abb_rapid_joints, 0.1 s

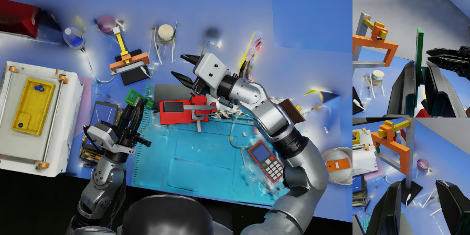R joints -63 -47 33 -3 55 31 25, 363 3 223, 46 83 -31, 88 -47 2, 35. L joints 4 26 -9 -47 -47 10 9, 277 90 231, 92 -35 15, -38 -83 42, 9. Camera 159 8 873, 14 0 -99, 4 -100 1
T_ROB_R: MoveAbsJ [-63.3,-46.8,32.8,-2.8,54.9,30.7,25.1], vmax, fine, tool0;
T_ROB_R: g_MoveTo 35.3;
T_ROB_L: MoveAbsJ [3.8,26.5,-8.9,-47.5,-46.9,9.8,8.8], vmax, fine, tool0;
T_ROB_L: g_MoveTo 9.3;

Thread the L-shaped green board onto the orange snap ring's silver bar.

T_ROB_R: MoveAbsJ [-66.3,-43.1,35.3,1.3,53.4,31.6,25.7], vmax, fine, tool0;
T_ROB_R: g_MoveTo 35.6;
T_ROB_L: MoveAbsJ [6.8,29.3,-7.6,-48.1,-46.5,7.1,10.8], vmax, fine, tool0;
T_ROB_L: g_MoveTo 0.0;
